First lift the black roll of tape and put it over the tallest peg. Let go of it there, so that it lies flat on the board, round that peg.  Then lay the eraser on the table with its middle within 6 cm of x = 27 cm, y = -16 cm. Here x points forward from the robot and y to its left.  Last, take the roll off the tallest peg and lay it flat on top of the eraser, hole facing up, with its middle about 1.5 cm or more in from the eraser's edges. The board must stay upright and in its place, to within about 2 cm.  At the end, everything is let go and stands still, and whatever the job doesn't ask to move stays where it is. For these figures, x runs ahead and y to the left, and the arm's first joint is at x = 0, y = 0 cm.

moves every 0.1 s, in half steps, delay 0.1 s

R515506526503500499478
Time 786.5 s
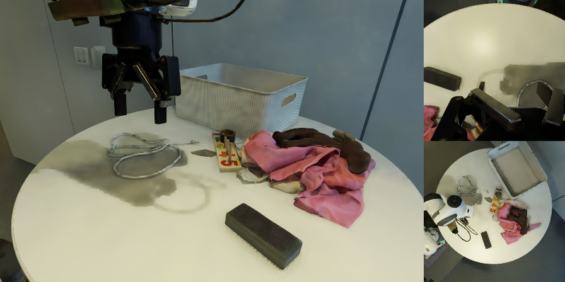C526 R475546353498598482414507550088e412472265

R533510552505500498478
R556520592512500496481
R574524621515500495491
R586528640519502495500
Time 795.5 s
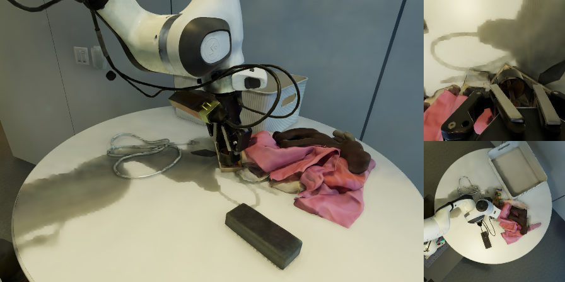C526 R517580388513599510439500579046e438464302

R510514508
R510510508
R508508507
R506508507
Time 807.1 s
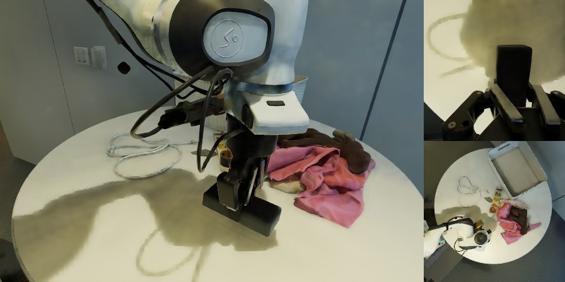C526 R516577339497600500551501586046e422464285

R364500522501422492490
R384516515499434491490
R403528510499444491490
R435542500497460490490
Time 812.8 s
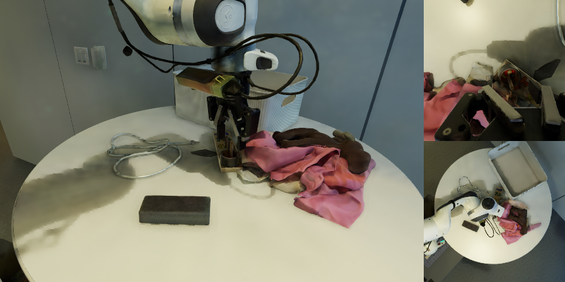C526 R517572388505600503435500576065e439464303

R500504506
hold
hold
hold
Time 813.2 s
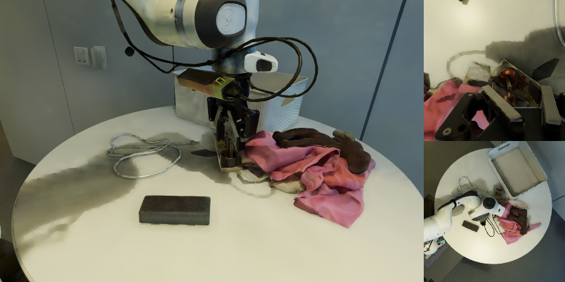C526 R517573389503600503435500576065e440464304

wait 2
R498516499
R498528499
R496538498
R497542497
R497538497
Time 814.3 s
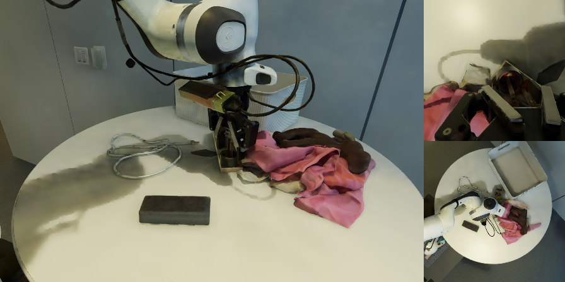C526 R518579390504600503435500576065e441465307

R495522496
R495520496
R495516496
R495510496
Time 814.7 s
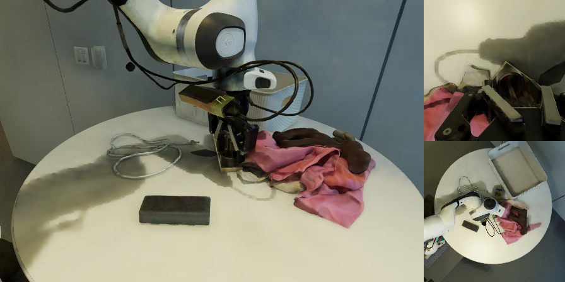C526 R518582390504600504435500576065e442465308

R495506496
R495506496
R495504496
R495502496
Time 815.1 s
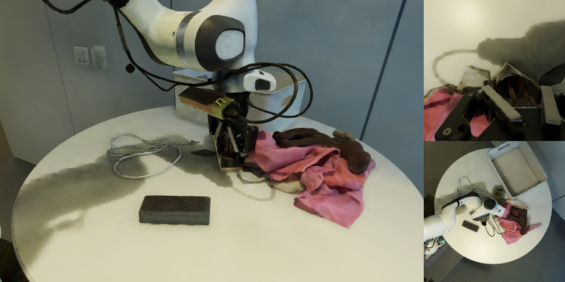C526 R518582390504600504435500576065e442465309

R497500497
hold
hold
hold
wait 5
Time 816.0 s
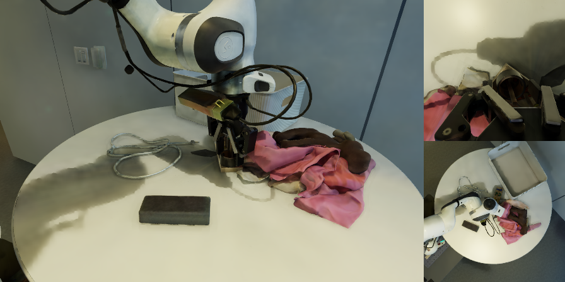C526 R517583389504600504435500576065e442465308

hold
hold
hold
hold
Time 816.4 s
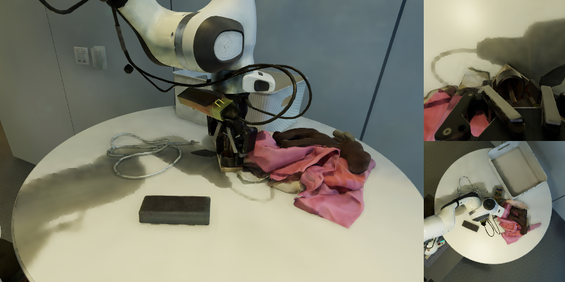C526 R517583389504600504435499576065e442465308

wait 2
R500500500498500499460
R500500500498500499460
R500500500498500499460
R500500500498500499460
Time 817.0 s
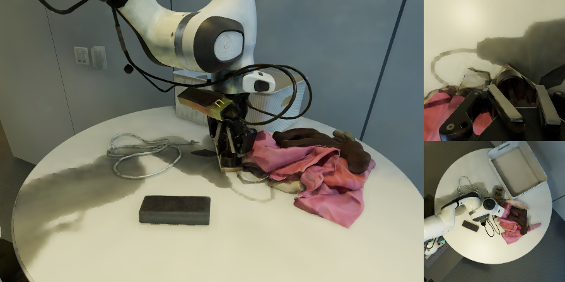C526 R517583389504600504435499576052e442465308

R500500500498500499460
R500500500498500499460
R500500500498500499460
hold
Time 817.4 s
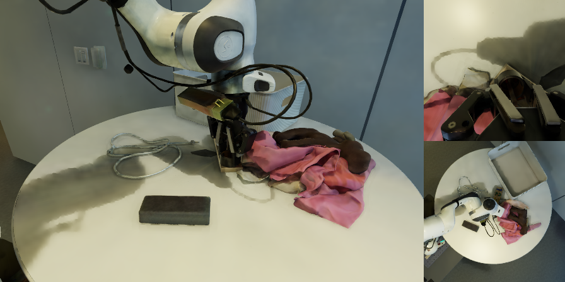C526 R517582389504600504435499576046e442465308

hold
hold
hold
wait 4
R500472500
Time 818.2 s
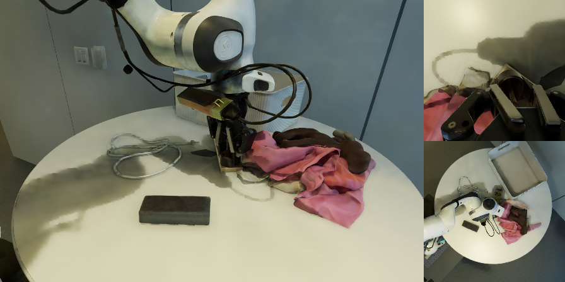C526 R517582389504600504435500576046e441465308

R500444500
R502412501
R502392501
R496386494
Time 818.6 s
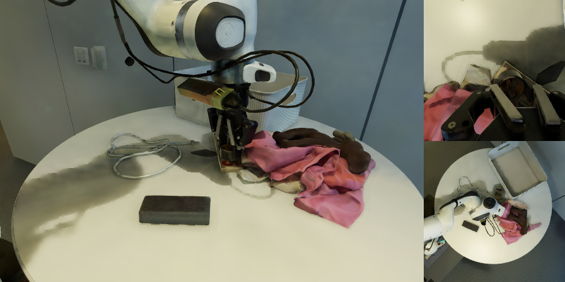C526 R517576389504600502435501576046e440464306

R490388487
R465424447
R445458413
R424496379
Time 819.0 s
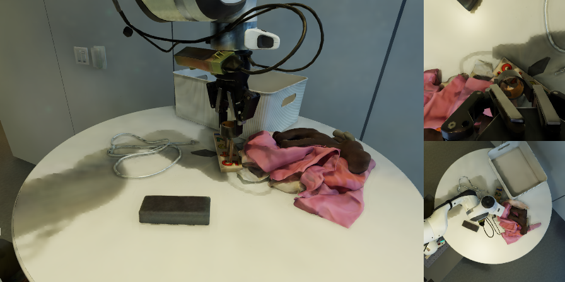C526 R516561386504600502435501576046e436464297

R406522358
R399532355
R397534361506498500490
R405534377507498499490
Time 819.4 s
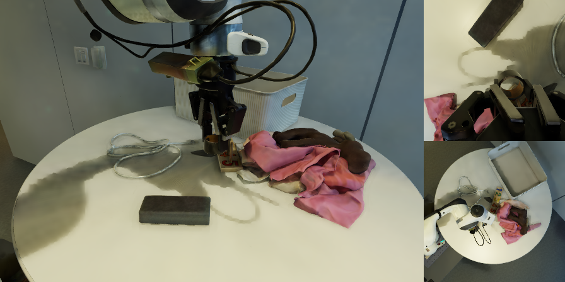C526 R508563369503600500436502576046e428464283

R412536391509498499490
R428542412508498497490
R439548428507496499490
R457550452507496499490
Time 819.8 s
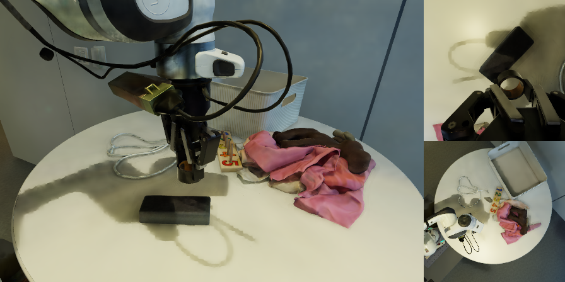C526 R495569350503600500436502577046e414471266

R472552474507496499490
R486546492510496497490
R494540504509496499490
R499526508509496499490
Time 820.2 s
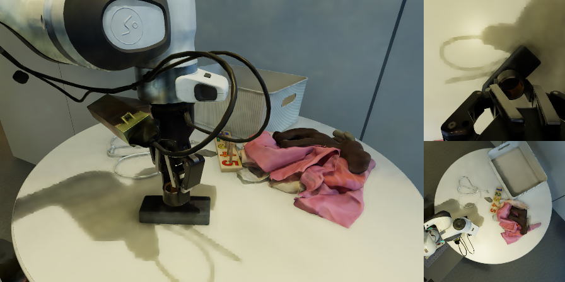C526 R490576344504600500436502577046e409474261

R503514510509496499490
R505508509507496499490
R507506509507498499490
R505506509507498499490
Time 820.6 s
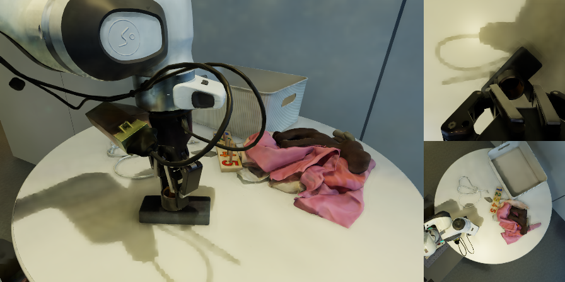C526 R490577344504600500436502577046e409474261

R505506509506498500490
R504506506506498500490
R502504505
R501502503
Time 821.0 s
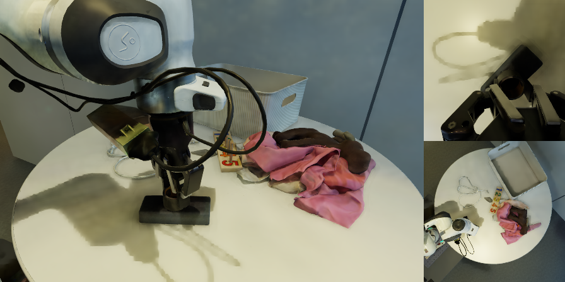C526 R491578345504600503436501577046e409474261

hold
hold
hold
hold
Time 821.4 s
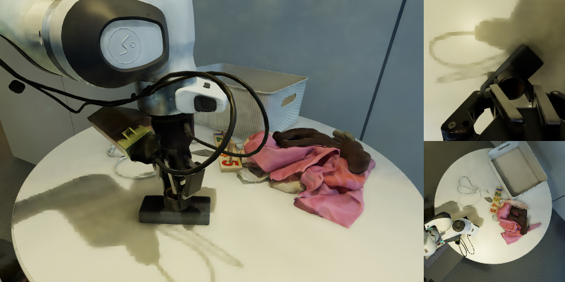C526 R491578345504600503435500576046e409474261

R497500501500500500527
R497500501500500500527
R497500501500500500527
R499500502500500500520
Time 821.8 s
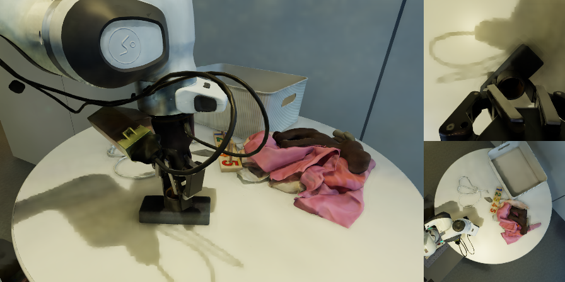C526 R491578345504600503435500576057e409474261

R499500502500500500511
hold
hold
hold
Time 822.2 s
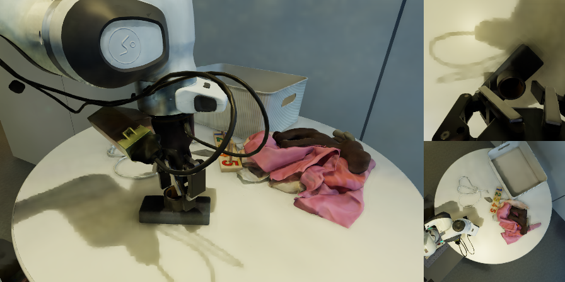C526 R491578345504600504435500576072e409475261

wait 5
R497500501
hold
R499468502
R500436500
R498402499
R494378498
R493386497
R491402496
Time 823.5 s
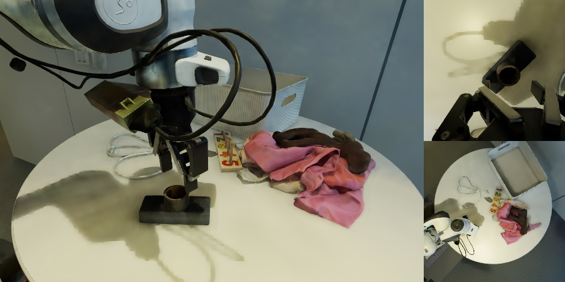C526 R492567346506600504435501576072e407477258

R491438496
R491466496498500506500
R491484496498500506500
R491490496496500505500
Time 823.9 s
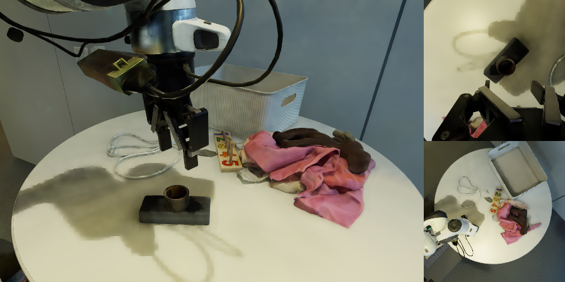C526 R492558346507600505435500576072e405478256

R491490496496500505500
R491490496496500505500
R493490497
R496494498
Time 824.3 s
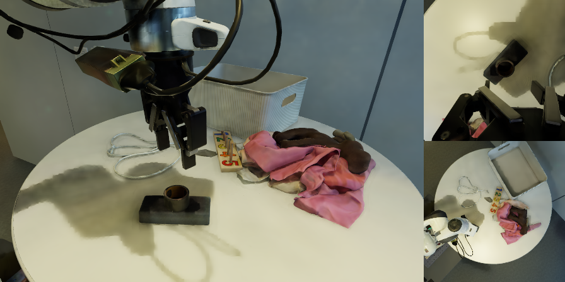C526 R491558346505600504435500576072e405478256

hold
hold
hold
hold
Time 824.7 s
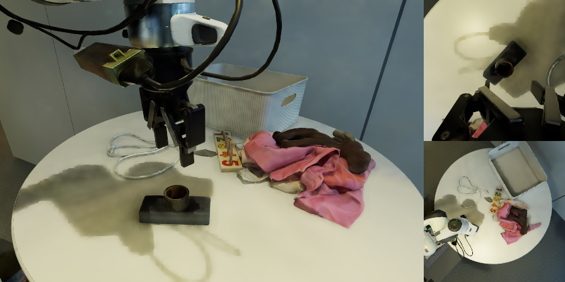C526 R490557345504600504435500576072e405478256

hold
hold
hold
hold
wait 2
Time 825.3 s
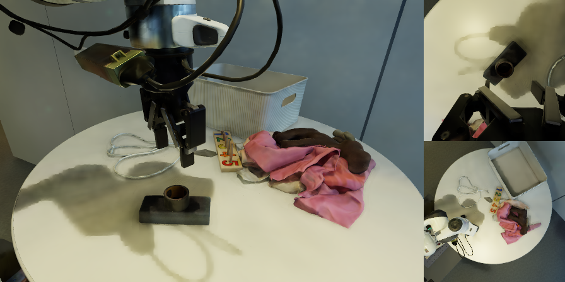C526 R490557345504600503435500576072e405478256

hold
hold
hold
hold
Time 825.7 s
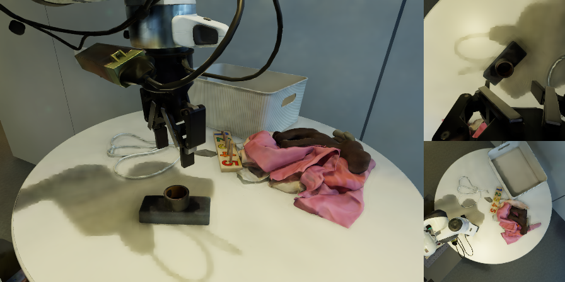C526 R490557346504600503435500576072e405478256

hold
hold
hold
hold
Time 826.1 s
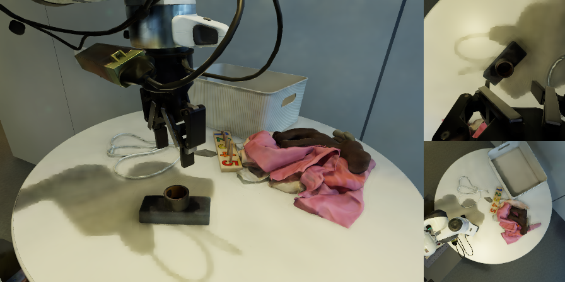C526 R490557346504600503435500576072e405478256

hold
hold
hold
hold
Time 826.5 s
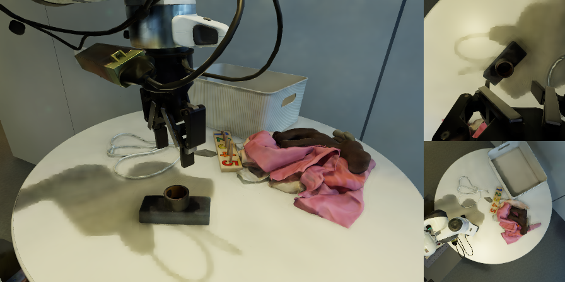C526 R490557346504600503435500576072e405478256

done
